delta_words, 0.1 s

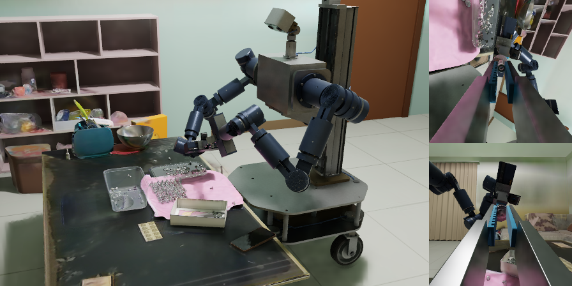R -17 640 1772, 27 -47 -84, -95 0 -31, 12. L -3 620 1731, -27 47 84, -34 -86 38, 9. Camera 848, 0 34 94, 100 0 0

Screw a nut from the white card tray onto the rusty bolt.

R right 0 close 12 L down 1 away 1 tipaway 0 close 9
